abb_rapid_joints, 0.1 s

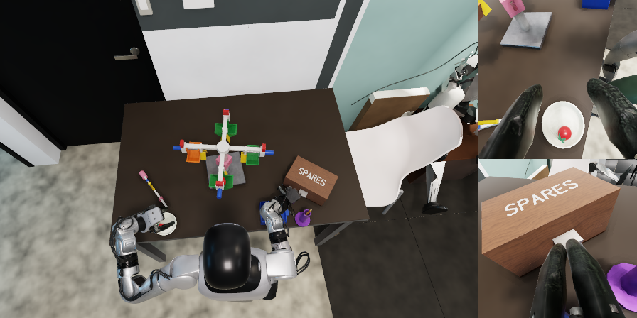R joints -9 -5 7 -9 34 20 -76, 295 -268 82, 49 -76 -43, -84 -54 -1, 0. L joints 22 65 40 -16 -24 15 -83, 201 233 166, 39 -66 -64, -90 -40 -14, 45. Camera -102 -7 1198, 45 -2 -89, -4 -100 1
T_ROB_R: MoveAbsJ [-8.8,-5.4,7.1,-9.0,34.5,20.2,-75.8], vmax, fine, tool0;
T_ROB_R: g_MoveTo 0.0;
T_ROB_L: MoveAbsJ [22.3,64.5,40.4,-15.6,-23.9,14.9,-82.6], vmax, fine, tool0;
T_ROB_L: g_MoveTo 45.2;

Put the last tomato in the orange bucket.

T_ROB_L: MoveAbsJ [27.2,70.2,32.5,-5.8,-15.8,5.6,-78.0], vmax, fine, tool0;
T_ROB_L: g_MoveTo 45.1;
